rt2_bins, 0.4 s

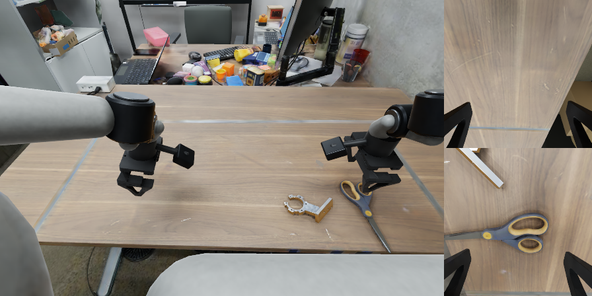R 393 -273 109, 1 -7 -100, 100 -3 1, 89. L 376 251 117, -1 24 -97, -100 -4 0, 89. Base. Camera 62 60 535, 70 0 -72, 1 -100 0

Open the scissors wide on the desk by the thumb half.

0 128 124 124 147 126 118 30 128 128 128 128 128 128 2 129 128 128
